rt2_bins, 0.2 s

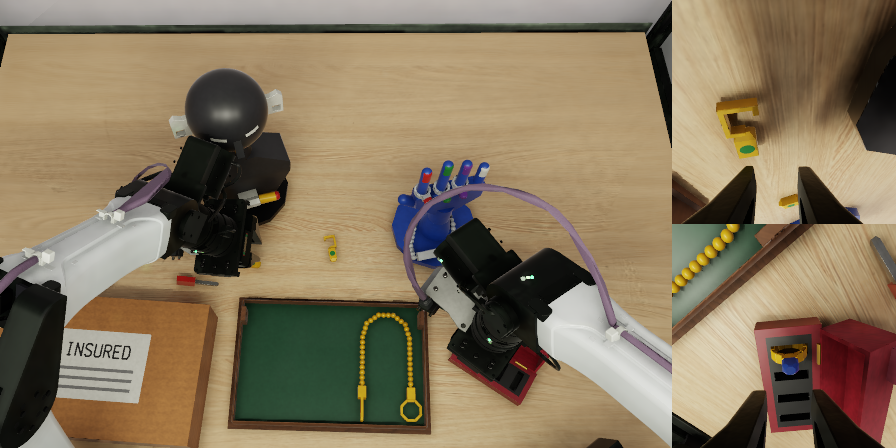R 183 -194 81, 3 -2 -100, 77 -63 4, 24. L 334 110 35, 14 -39 -91, 97 -11 20, 24. Camera 6 -1 871, 40 -1 -92, -1 -100 1

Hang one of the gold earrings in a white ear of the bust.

0 128 128 128 128 128 128 189 128 128 129 128 127 128 188
